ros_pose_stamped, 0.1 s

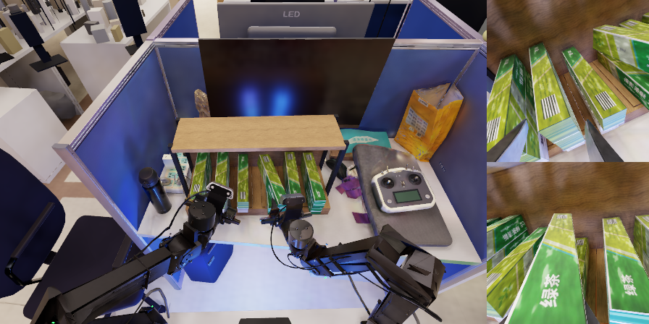R 360 -64 155, 97 22 -10, 20 -96 -18, 33. L 344 126 204, 92 -20 -34, -30 -91 -29, 53. Camera -84 36 849, 66 1 -75, -1 -100 -3
right_pose: {position: {x: 0.3595, y: -0.0635, z: 0.1553}, orientation: {x: -0.740, y: -0.014, z: -0.658, w: 0.136}}
right_gripper: {position: 0.0331}
left_pose: {position: {x: 0.3439, y: 0.1256, z: 0.2043}, orientation: {x: -0.789, y: 0.214, z: -0.575, w: 0.029}}
left_gripper: {position: 0.0535}

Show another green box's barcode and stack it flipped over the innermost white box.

right_pose: {position: {x: 0.3419, y: -0.0667, z: 0.1604}, orientation: {x: -0.743, y: -0.025, z: -0.630, w: 0.224}}
right_gripper: {position: 0.0224}
left_pose: {position: {x: 0.3355, y: 0.1227, z: 0.2030}, orientation: {x: -0.747, y: 0.308, z: -0.588, w: 0.045}}
left_gripper: {position: 0.0544}
